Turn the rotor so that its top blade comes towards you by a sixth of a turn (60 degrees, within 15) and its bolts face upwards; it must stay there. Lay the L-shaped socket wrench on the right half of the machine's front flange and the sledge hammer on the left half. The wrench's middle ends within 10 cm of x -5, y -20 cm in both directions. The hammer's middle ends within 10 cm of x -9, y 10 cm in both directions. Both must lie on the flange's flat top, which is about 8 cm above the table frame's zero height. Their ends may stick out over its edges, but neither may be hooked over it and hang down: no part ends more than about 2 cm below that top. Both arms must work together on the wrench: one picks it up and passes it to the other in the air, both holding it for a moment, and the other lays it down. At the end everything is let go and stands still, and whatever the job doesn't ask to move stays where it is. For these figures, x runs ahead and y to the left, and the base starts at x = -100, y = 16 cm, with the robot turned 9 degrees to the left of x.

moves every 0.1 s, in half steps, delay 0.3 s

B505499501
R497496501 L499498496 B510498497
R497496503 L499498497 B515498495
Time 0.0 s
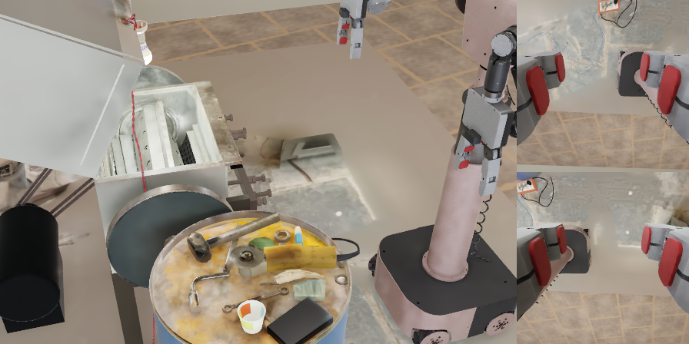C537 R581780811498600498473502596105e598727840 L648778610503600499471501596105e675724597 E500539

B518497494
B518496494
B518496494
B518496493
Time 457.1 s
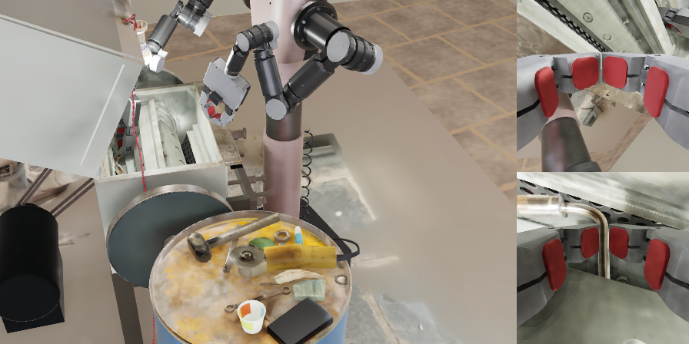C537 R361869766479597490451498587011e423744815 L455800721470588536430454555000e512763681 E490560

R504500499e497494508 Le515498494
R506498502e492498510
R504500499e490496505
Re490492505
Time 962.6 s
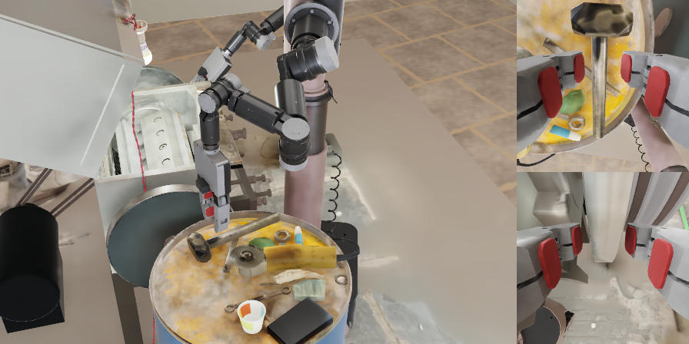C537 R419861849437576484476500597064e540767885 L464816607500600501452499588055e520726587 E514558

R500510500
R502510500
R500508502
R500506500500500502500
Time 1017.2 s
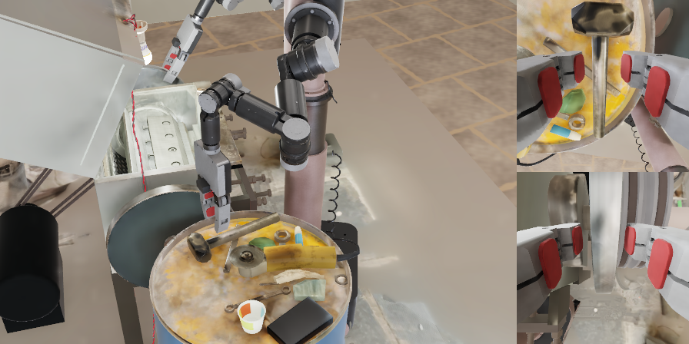C537 R400827844449585487476501597062e505744887 L465816606500600501452499588055e520726587 E514558

R518514504
R518516504500500502500
R517518506
R521522507500500502500
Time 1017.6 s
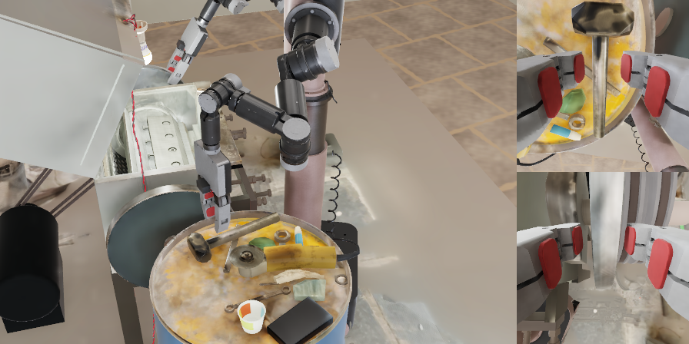C537 R404830845448584487475500597062e510748888 L465816606500600501452499588055e520726587 E514558

R516516504
R516518504500500502500
R516520504499500504500
R519522507
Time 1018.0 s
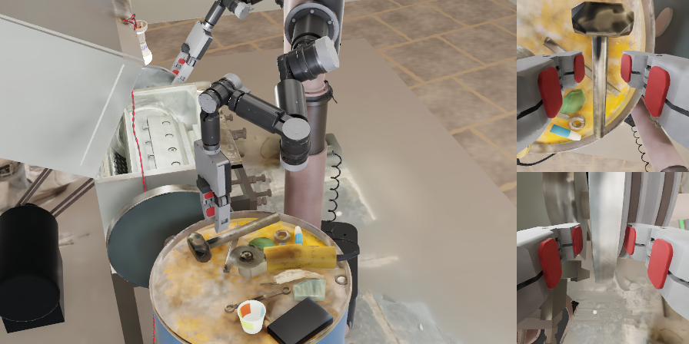C537 R408834846446583486476500597062e515751890 L465816606500600501452499588055e520726587 E514558

R516518504498500502500
R514518504
R515522506500500502500
R516524504
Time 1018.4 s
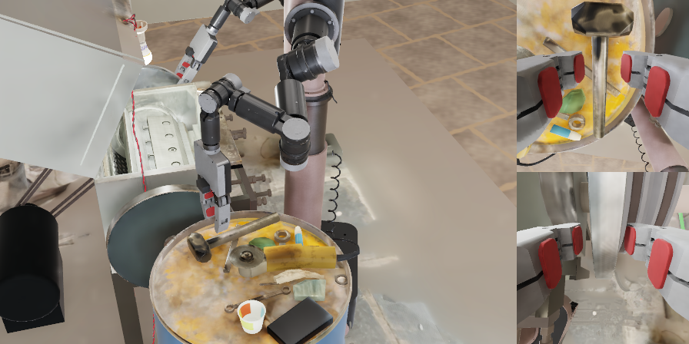C537 R410837846445582486476500597062e520754891 L465816606500600501452499588055e520726587 E514558

R514520502500500502500
R512520504
R513524506500500502500
R512524504
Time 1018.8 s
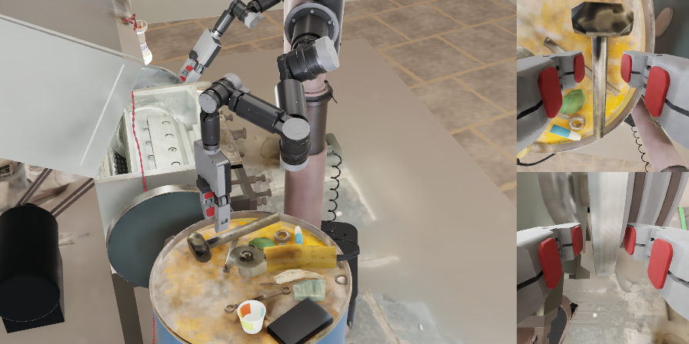C537 R413841847443581485475501597062e525756892 L465816606500600501452499588055e520726587 E514558

R512520502500500502500
R510520501e523516491
R510526503500500502500
R510526503497502504500
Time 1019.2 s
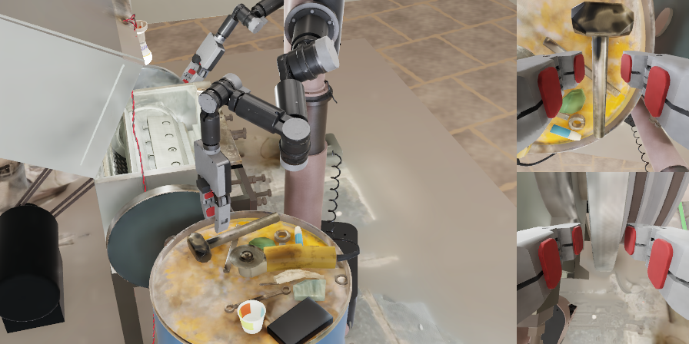C537 R415846848442580485475500597062e529759892 L465816606500600501452499588055e520726587 E514558

R510522503
R508524501
R506526501500500502500
R508526501499500504500
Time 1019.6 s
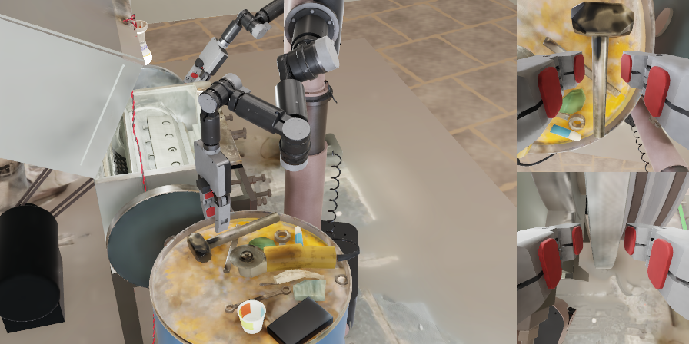C537 R417851848439578484476500597062e535763890 L465816606500600501452500588055e520726587 E514558

R508522501
R506520501
R502518500500500502500
R502520500
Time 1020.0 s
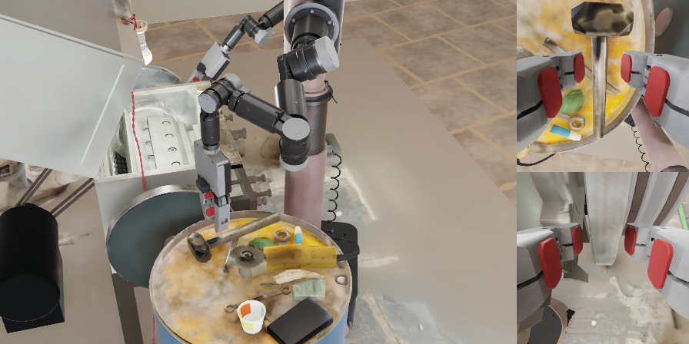C537 R418856849438577484476500597062e538765888 L465816606500600501452500588055e520726587 E514558

R504518502500500502500
R502514502
R502512500
R502510498
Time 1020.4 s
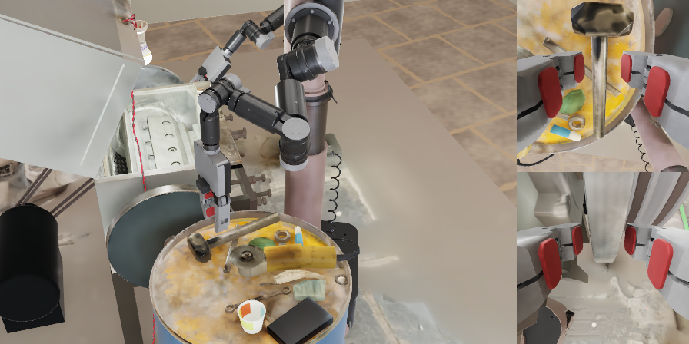C537 R419860849437576484476500597062e539767885 L465816607500600501452500588055e520726587 E514558

R502510500500500502500
R500510500
R500510500
R500508500
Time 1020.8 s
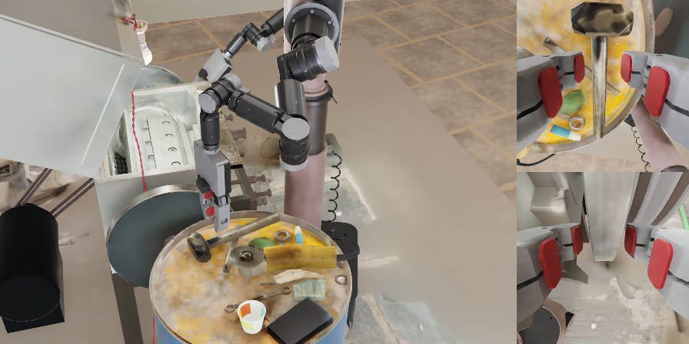C537 R419863849436575484476500597062e540768884 L465816607500600501452500588055e520726587 E514558

R502506500
R500506500500500502500
R500506500
R502506500
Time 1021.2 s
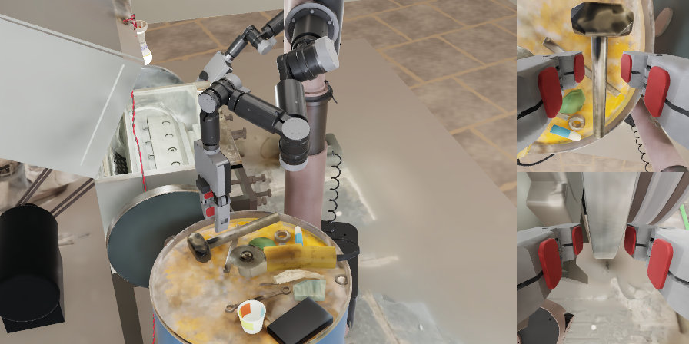C537 R420865849436575484476500597062e541769882 L465816607500600501452500588055e520726587 E514558

hold
R500500500500500500489
R500500500500500500489
hold
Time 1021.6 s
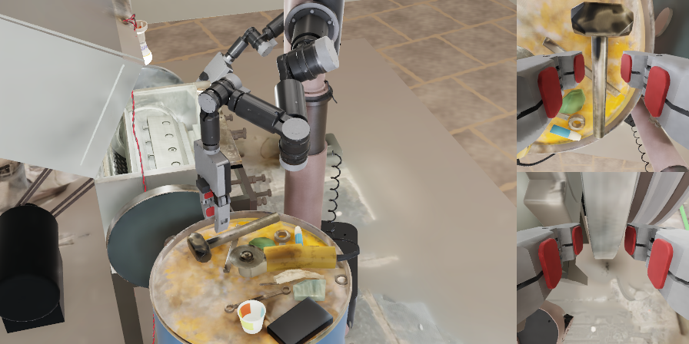C537 R419866849435574484476500597062e542770881 L465816607500600501452500588055e520726587 E514558

hold
hold
hold
hold
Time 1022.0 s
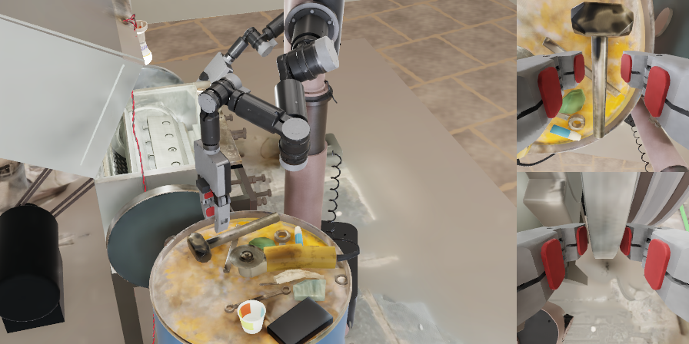C537 R420867849435574484476500597049e542770881 L465816607500600501452500588055e520726587 E514558

hold
hold
hold
R500500500500500500495
R500498500500500500495
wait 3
R498500500500500500496
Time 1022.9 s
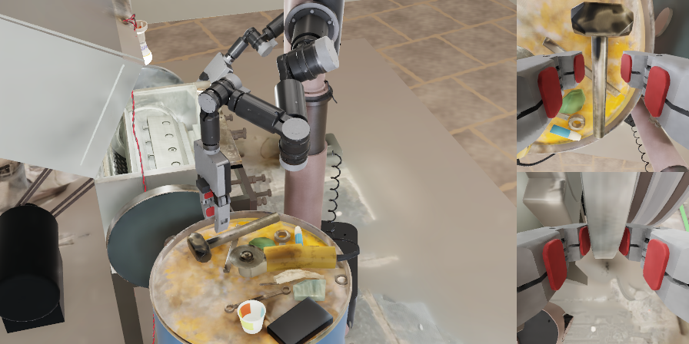C537 R420867849435574484476500597044e542770881 L465816607500600501452500588055e520726587 E514558

hold
R500500500500500500506
hold
R498500500500500500495
R498500500
R498502500500500500509
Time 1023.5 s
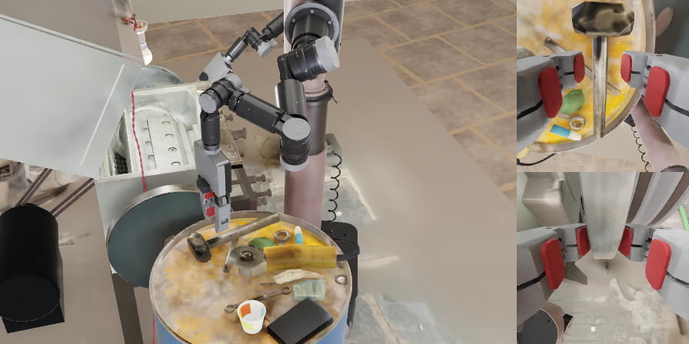C537 R419867849435575484476500597037e541770881 L465816606500600501452500588055e520726587 E514558

hold
R498500500500500500495
R498502500
R498502500500500500507
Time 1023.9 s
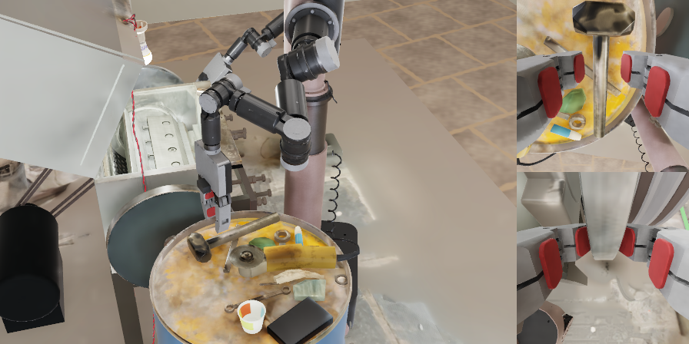C537 R419867849435575484476500597032e541770881 L465816606500600501451500587055e520726587 E514558

R500502502
R500502500500500500496
R498502500
R498504500
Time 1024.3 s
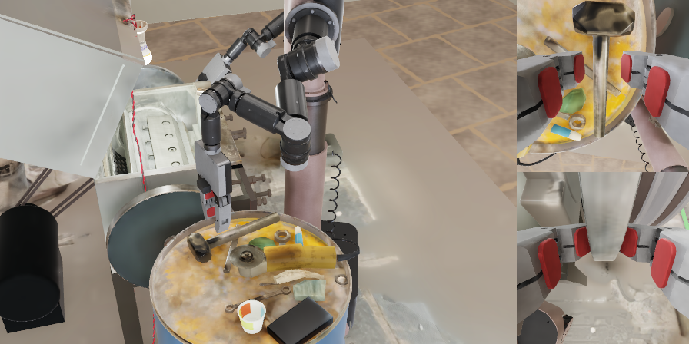C537 R418867849435574484476500597025e540770880 L465816606500600501452500587055e520726587 E514558

R498502502500500500508
R500502502500500500496 L496498501
hold
R500502500
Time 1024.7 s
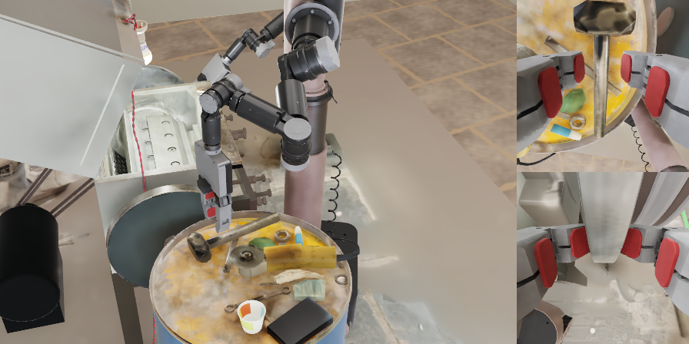C537 R417868849435574484476500597020e539770880 L465816606500600501451500587055e521726587 E514558

R500502502500500500506
R500500502500500500505
hold
R502500502500500500505
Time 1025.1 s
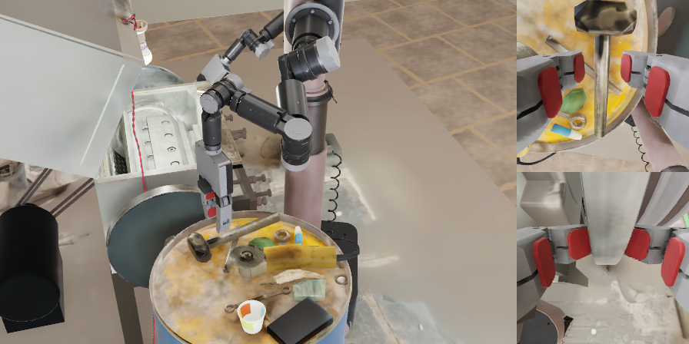C537 R417868848435574483476500597015e539770879 L466816606500600501451500587055e521726587 E514558

R502500502500500500505
R502500500500500500505
R502498500500500500505
R502496502
R504494503
R502492500
R502488502502500498505
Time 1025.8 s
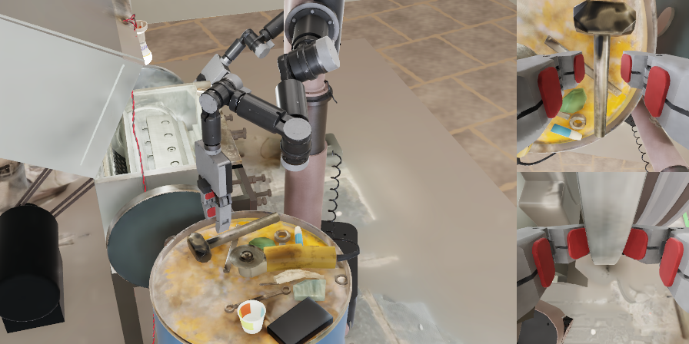C537 R417868848435574483476501597015e539770880 L465816606500600501451500587055e521726587 E514558

R504484503502500498505
R502478500500500498505
R500476502500500498506
R499474504500500498505
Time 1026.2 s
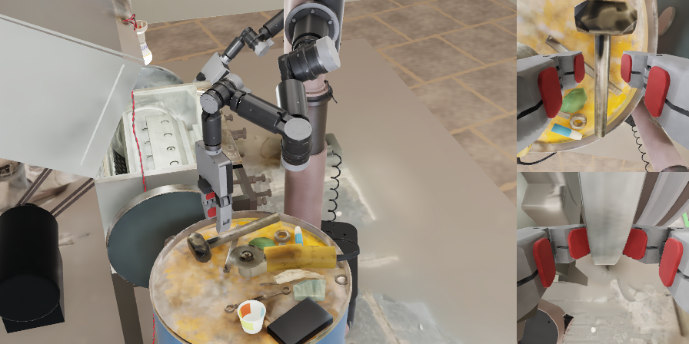C537 R417867848436575484476500597016e538770881 L466816606500600501451500587055e521726587 E514558

R500474502500500498505
R498472502502500498505
R498472502502500498505
R496472499500500498505 L497500504
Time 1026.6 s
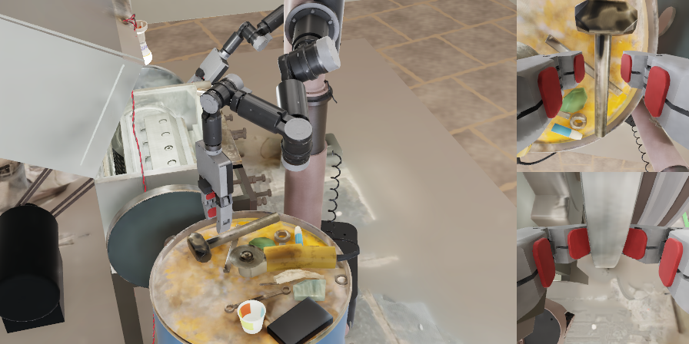C537 R416862848437576484476501597016e536767884 L466816606500600501451500587055e521726587 E514558

R496472501501500496500 L495500503
R496474501503500496505 L496500501
R492472501502500498506
R492472501500498498506 L495498503
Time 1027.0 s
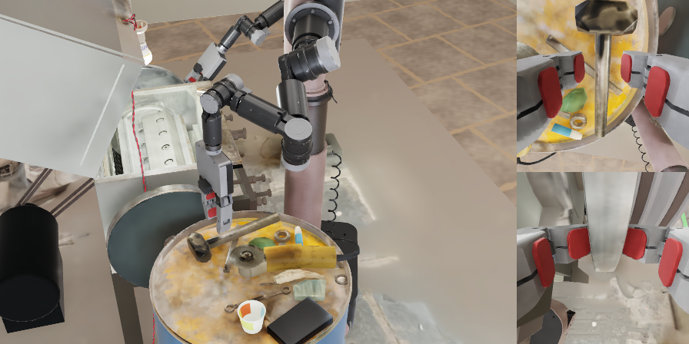C537 R415856848438577484476500597016e534765887 L466816606500600501451500587055e521726587 E514558

R494472501 L495498503
R492474501502500498500 L496500501
R490474499502500498505 L496500501
R488472498500500498505 L495500503
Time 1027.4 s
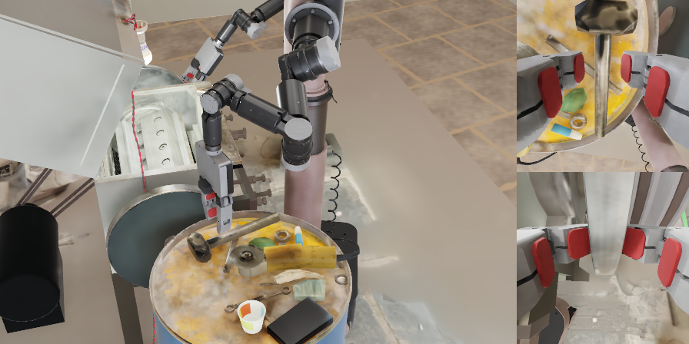C537 R414850847441579485476501597016e528761889 L466817606500600501451500587055e521726587 E514558

R490474501500500498505 L496498501
R488474500500500498506 L496498501
R486474500502500498505 L495500503
R484472498502500498505 L495500503
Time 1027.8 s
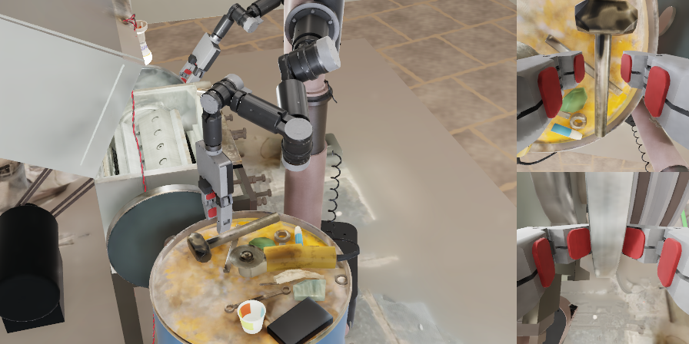C537 R412846847443581485476501597016e525759890 L466817606500600501451500587055e521726587 E514558

R486474498500500498506 L496498501
R484474500500500498505 L496498501
R482474499502500498505 L495500503
R482476497502500498505 L495500503
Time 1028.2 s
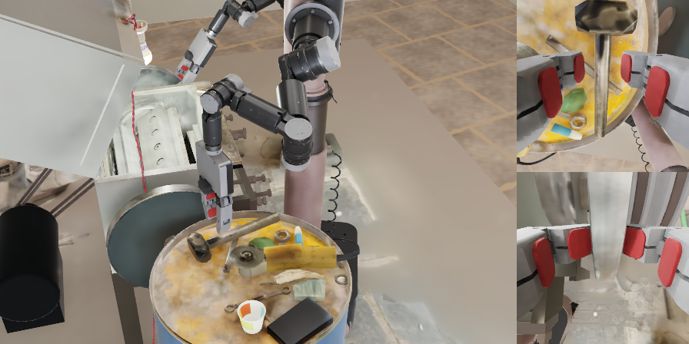C537 R409841846445582486476501597016e519755890 L466817606500600501451500587055e521726587 E514558

R482476497500500498505 L496498501
R480476497500498498506 L496498501
R480476497500500498506 L495500503
R478476497502500500505 L496500501
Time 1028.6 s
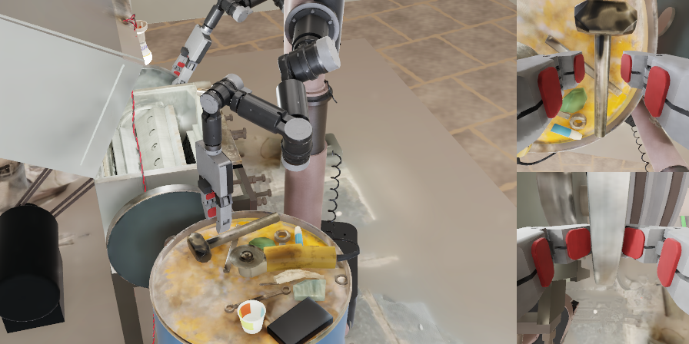C537 R406837845447584487476500597016e513752888 L466816606500600501451500587055e521726587 E514558

R476478497502500498500
R478480495500500498505
R476478495500500498505
R476480495500500498505
